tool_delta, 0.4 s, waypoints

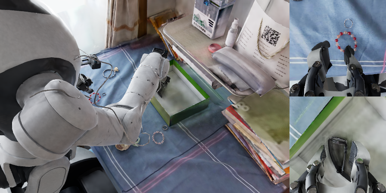R 77 888 842, 14 85 51, 96 0 -27, 49. L -238 868 774, 39 90 22, 50 -1 -87, 26. Camera 920, 1 77 64, 100 -1 0

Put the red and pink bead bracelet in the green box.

R502500500500500500503 L500500500500500500499
